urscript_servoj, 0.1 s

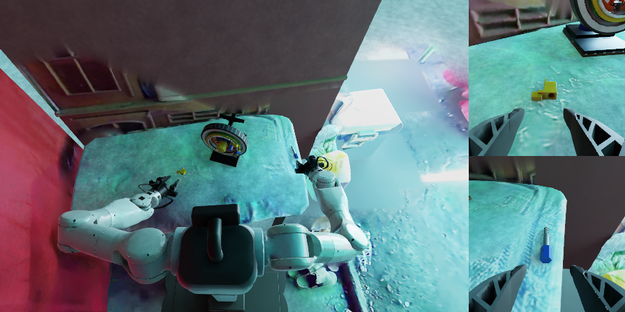R joints 98 32 -115 -72 54 9 12, 515 -424 52, 81 17 -57, 20 -98 0, 51. L joints 28 -22 25 -96 -72 -18 9, 448 236 45, 74 -42 -52, -49 -87 0, 44. Camera -169 -33 1320, 50 -3 -86, -5 -100 0
servoj([1.7078, 0.5671, -2.0150, -1.2557, 0.9351, 0.1612, 0.2168]) # right
rq_move(97) # right
servoj([0.4900, -0.3836, 0.4449, -1.6740, -1.2612, -0.3226, 0.1617]) # left
rq_move(118) # left

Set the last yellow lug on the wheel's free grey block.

rq_move(98) # right
servoj([0.4895, -0.3865, 0.4437, -1.6701, -1.2640, -0.3241, 0.1612]) # left
rq_move(113) # left
